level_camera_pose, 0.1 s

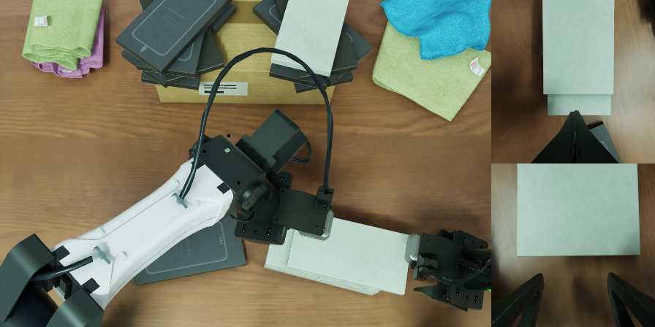R 284 837 126, -45 88 12, 25 -1 97, 59. L 58 778 188, 40 91 -10, -25 1 -97, 0. Camera 904, 0 94 35, 100 0 0
R571709281455588512525499597059 L514694297540591490475501403000

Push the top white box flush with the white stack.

R570709282454588513527500596060
